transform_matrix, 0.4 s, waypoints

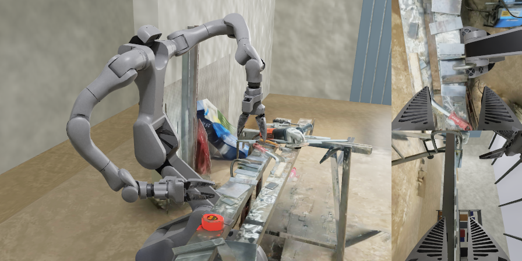R 115 -211 7, 93 37 0, 0 0 100, 47. L 200 117 138, 0 0 -100, -99 11 0, 118. Base. Camera 594 -1637 818, -34 88 -34, 93 36 0
right matrix: -0.369 -0.002 0.930 0.115 0.930 -0.004 0.369 -0.211 0.003 1.000 0.004 0.007; gripper: 0.047
left matrix: -0.115 -0.993 0.002 0.200 -0.993 0.115 0.002 0.117 -0.002 -0.002 -1.000 0.138; gripper: 0.118
base: 0.000 0.000 0.000

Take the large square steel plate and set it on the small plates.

right matrix: -0.369 0.003 0.930 0.076 0.930 0.001 0.369 -0.227 0.000 1.000 -0.003 0.005; gripper: 0.048
left matrix: -0.113 -0.994 0.000 0.200 -0.994 0.113 0.001 0.117 -0.001 0.000 -1.000 0.138; gripper: 0.120
